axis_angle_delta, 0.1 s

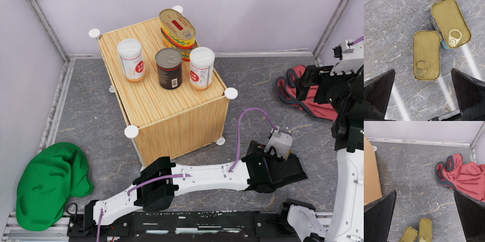R 309 -330 373, 96 11 -28, 11 -99 -1, 84. L 175 -240 111, 71 -30 -64, -38 -93 1, 84. Camera -156 1 961, 50 3 -86, 1 -100 -3

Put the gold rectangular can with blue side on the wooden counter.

right position: -0.1 0.1 0.1; rotation: -0.07 -0.64 -0.77 0.2; gripper: 8.4
left position: -0.4 -0.2 -1.0; rotation: 0.91 0.26 -0.32 1.3
